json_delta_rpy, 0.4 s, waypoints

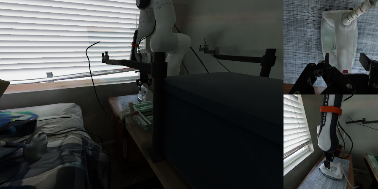R 417 -35 108, -8 0 -100, 4 100 0, 69. Camera -696 491 468, 87 -39 -31, -41 -91 0

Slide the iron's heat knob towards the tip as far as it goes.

{"arm": {"position": {"x": -3.3, "y": -0.8, "z": 0.6}, "rotation": {"roll": 0.8, "pitch": 0.2, "yaw": 0.1}}}
